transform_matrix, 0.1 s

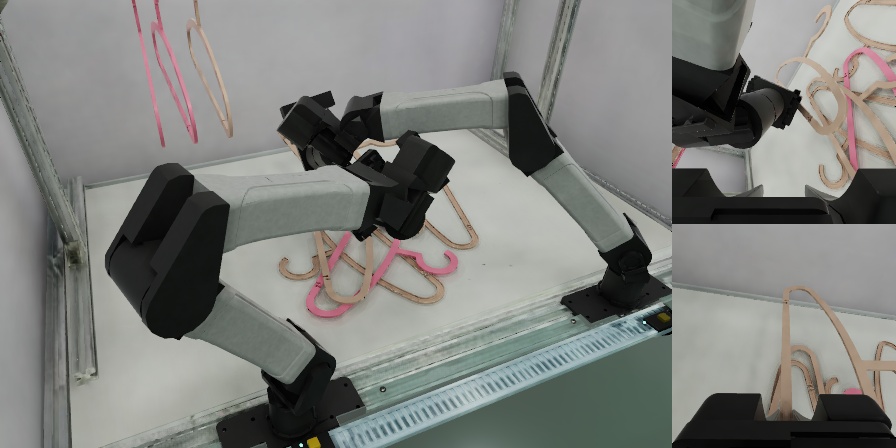R 401 98 118, 86 -10 -50, -2 -99 17, 12. L 208 158 188, 95 -7 -31, -30 -51 -81, 45. Camera -414 422 629, 75 -33 -58, -41 -91 0
right matrix: 0.515 -0.017 0.857 0.401 0.135 -0.986 -0.100 0.098 0.847 0.168 -0.505 0.118; gripper: 0.012
left matrix: 0.102 -0.296 0.950 0.208 -0.859 -0.507 -0.066 0.158 0.501 -0.809 -0.306 0.188; gripper: 0.045

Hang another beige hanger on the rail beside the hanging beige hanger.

right gripper: 0.000
left matrix: 0.038 -0.136 0.990 0.212 -0.943 -0.332 -0.010 0.131 0.330 -0.933 -0.140 0.170; gripper: 0.051
